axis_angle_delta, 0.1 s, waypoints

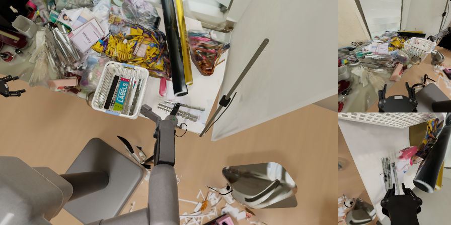R 600 -230 50, 63 13 -77, 75 13 64, 24. L 266 424 150, 75 -33 -57, -39 -92 1, 70. Camera 358 -348 1064, 19 13 -97, 55 -83 -1

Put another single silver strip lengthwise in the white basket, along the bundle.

right position: 0.1 -0.6 -1.1; rotation: -0.35 -0.78 0.52 2.7; gripper: 2.3
